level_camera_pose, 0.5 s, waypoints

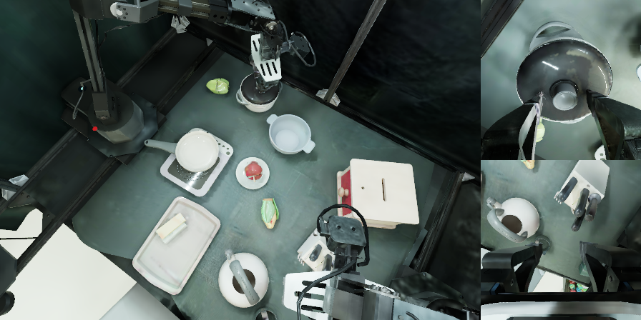R 134 503 -62, 1 100 0, 99 -1 -15, 47. L 59 642 479, 2 100 0, 23 0 -97, 45. Camera 730, 0 94 35, 100 0 0
R534626234501600500599499485047 L515661370502600500523500403045

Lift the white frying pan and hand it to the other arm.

R534626234501600500599499485046 L511648367503600500521499402046
